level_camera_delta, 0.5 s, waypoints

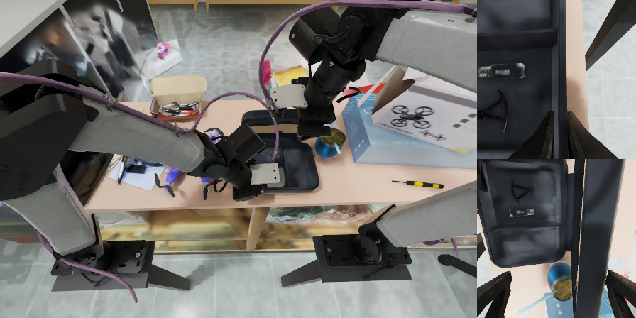R 151 355 352, -9 97 24, -2 -24 97, 85. L 65 523 251, 56 83 4, 1 4 -100, 10. Camera 558, 1 83 56, 100 -1 0

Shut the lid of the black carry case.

R511535466486497489501 L500500500500500500491
